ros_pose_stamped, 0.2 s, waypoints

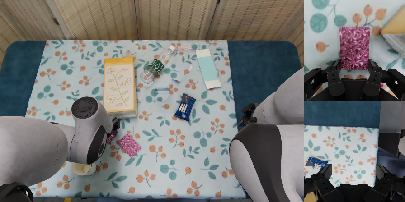R 330 -253 302, -2 0 -100, -100 1 2, 85. L 415 172 17, 0 0 -100, 72 -69 0, 53. Camera 201 -12 870, 40 1 -92, -1 -100 -1
right_pose: {position: {x: 0.3301, y: -0.2528, z: 0.3024}, orientation: {x: 0.703, y: -0.712, z: -0.004, w: 0.007}}
right_gripper: {position: 0.0850}
left_pose: {position: {x: 0.4151, y: 0.1719, z: 0.0174}, orientation: {x: -0.919, y: -0.394, z: 0.000, w: 0.002}}
left_gripper: {position: 0.0526}

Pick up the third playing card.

left_pose: {position: {x: 0.4136, y: 0.1729, z: 0.0510}, orientation: {x: -0.919, y: -0.394, z: 0.000, w: 0.002}}
left_gripper: {position: 0.0354}
